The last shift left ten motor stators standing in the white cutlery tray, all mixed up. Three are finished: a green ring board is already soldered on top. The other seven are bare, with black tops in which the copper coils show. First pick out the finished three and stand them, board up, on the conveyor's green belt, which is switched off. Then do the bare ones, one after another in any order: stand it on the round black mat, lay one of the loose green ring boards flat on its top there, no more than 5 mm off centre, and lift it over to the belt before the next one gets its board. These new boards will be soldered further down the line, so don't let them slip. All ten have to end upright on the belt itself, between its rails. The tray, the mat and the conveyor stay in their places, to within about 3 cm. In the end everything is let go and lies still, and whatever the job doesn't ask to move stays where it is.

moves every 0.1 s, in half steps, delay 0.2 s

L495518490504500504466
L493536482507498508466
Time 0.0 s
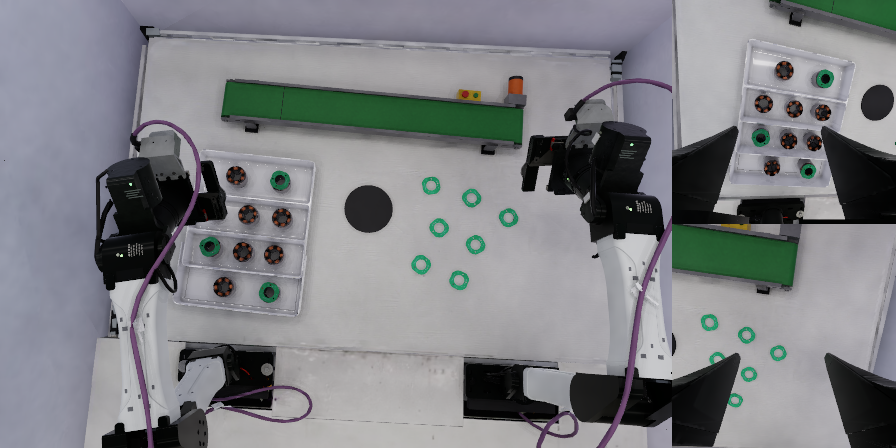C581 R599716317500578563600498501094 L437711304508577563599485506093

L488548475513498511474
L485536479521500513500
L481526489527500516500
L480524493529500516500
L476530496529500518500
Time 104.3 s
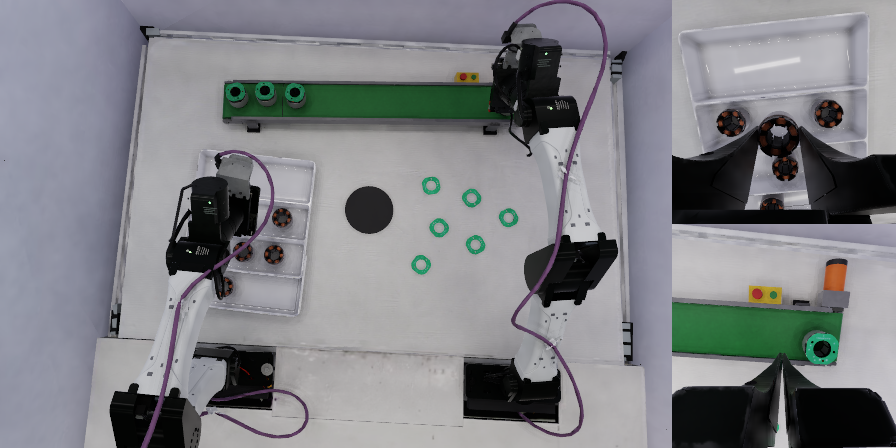C581 R578737361496577564600501505000 L453740303513578562598500480043

R489538489492506499500
R495544488490506499500
R495552488488504497500
R495560488486504497500
R493560488486504497500
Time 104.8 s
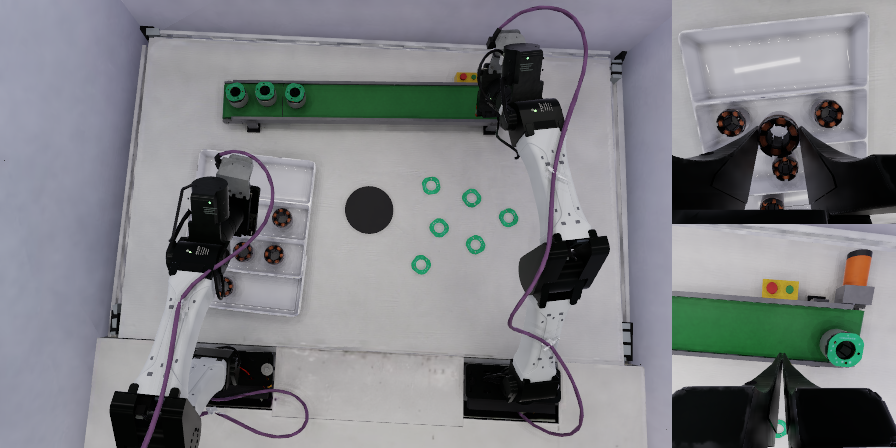C581 R576741361496578563600502504000 L453740303513578562598500480043

R493544488490504499500
R493530490492504499500
R493522490494504498500
R493526490494502498500
R493526490494502498500
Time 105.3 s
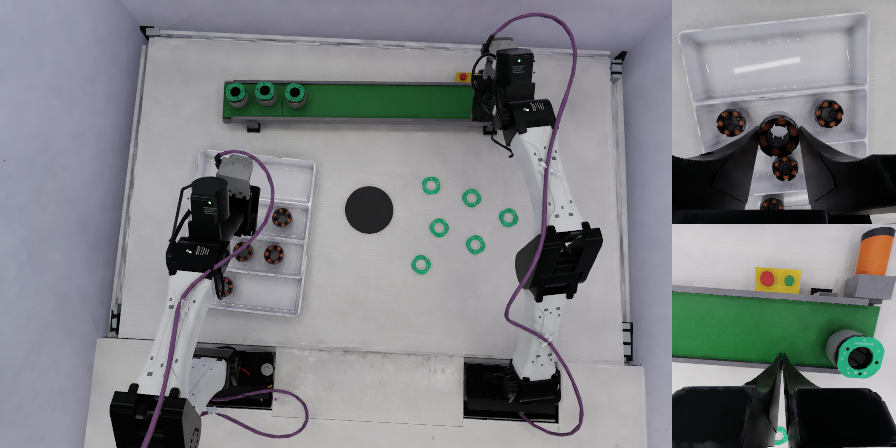C581 R576748360497581559600501504000 L453740303513578562598500480043

R493530490492502499500
R493532490492502499500
R493530490492502499500
R493520490494502498500
R493510492
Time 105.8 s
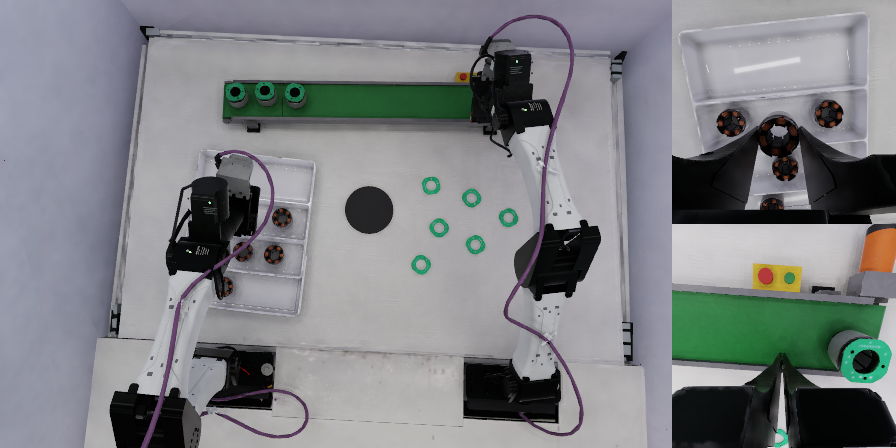C581 R576751360497582557600501504000 L453740303513578562598500480043

R493504492
R493504492
R493504492
R493504492
R493504492
R495504492
R500504494
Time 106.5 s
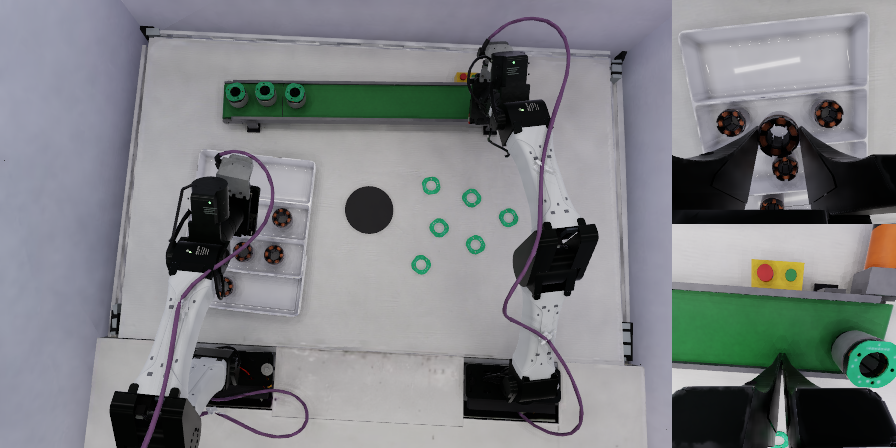C581 R575752360498582557600501504000 L453740303513578562598500480043

R504504494
R504504494
R504504496
R504504498
R502502498
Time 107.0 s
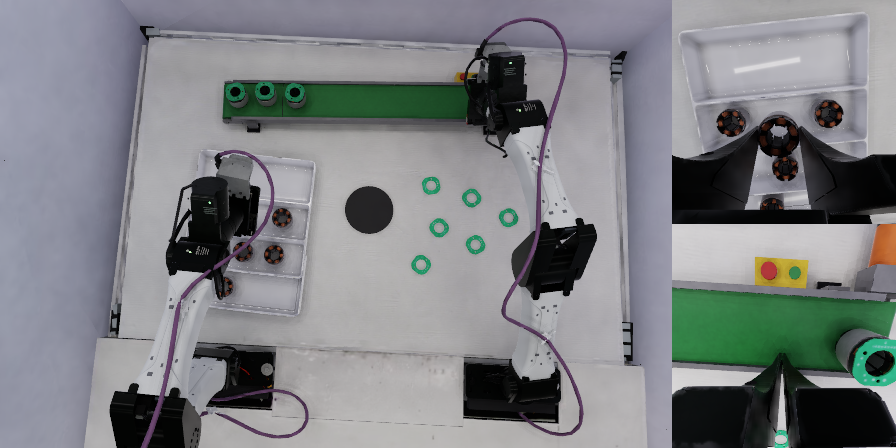C581 R575752359498583556600500503000 L453740303513578562598500480043

R502502498
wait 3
R502504496
R501508492
R501506486
R501506480
R500506474
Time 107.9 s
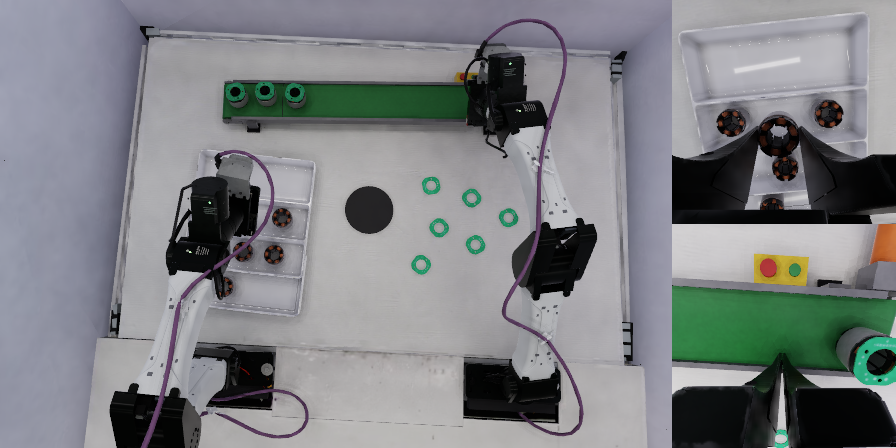C581 R575753359498583556600500503000 L453740303513578562598500480043

R502506468
R502508464494500498500
R501506460492500499500
R499508458492500499500
R499506454490500499500
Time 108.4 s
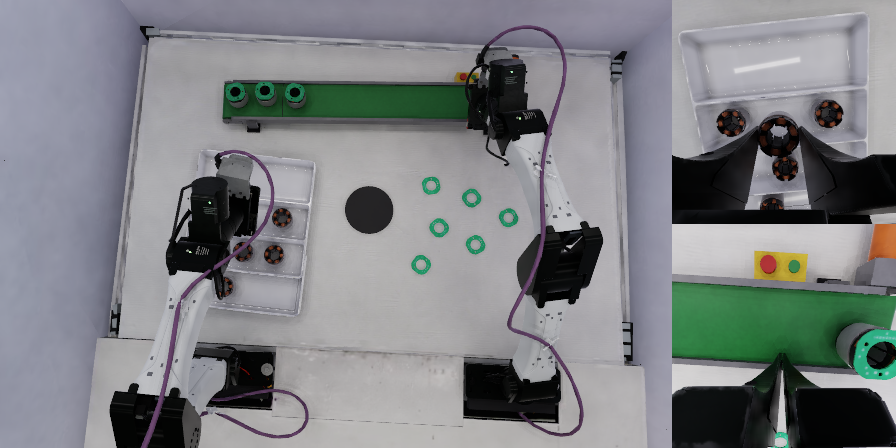C581 R575753358498580560600501503000 L453740303513578562598500480043

R499508448488500499500
R498508442484500497500
R498508438482500497500
R498510432480498497500
R496512436480498497500
